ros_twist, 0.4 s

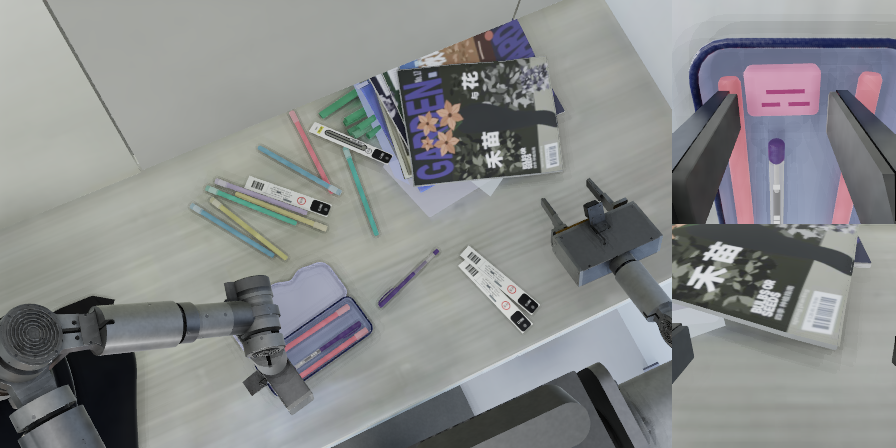R 365 -417 77, 93 0 -38, 0 -100 1, 80. L 292 156 28, 1 -1 -100, 98 21 1, 32. Camera 55 158 1535, 28 -12 -95, -40 -91 0

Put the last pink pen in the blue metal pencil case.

right_twist: {linear: {x: 0.095, y: 0.131, z: 0.017}, angular: {x: 0.00, y: 0.28, z: 0.00}}
right_gripper: {position: 0.060}
left_twist: {linear: {x: 0.055, y: 0.050, z: 0.125}, angular: {x: 0.17, y: 0.04, z: -0.01}}
left_gripper: {position: 0.037}
